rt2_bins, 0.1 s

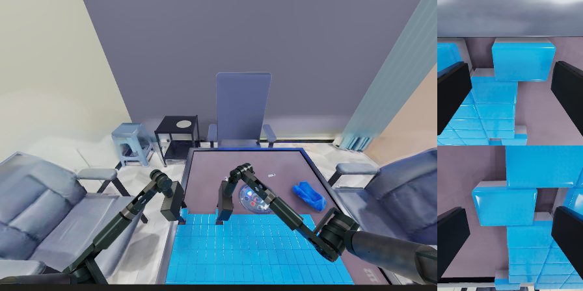R 491 -2 51, 0 22 -98, -100 1 0, 66. L 489 183 50, -1 -21 -98, 100 0 -1, 66. Base. Camera 101 -2 769, 80 0 -61, 0 -100 0

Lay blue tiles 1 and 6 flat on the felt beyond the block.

0 129 128 128 128 128 128 50 130 128 128 128 127 128 49 128 128 128
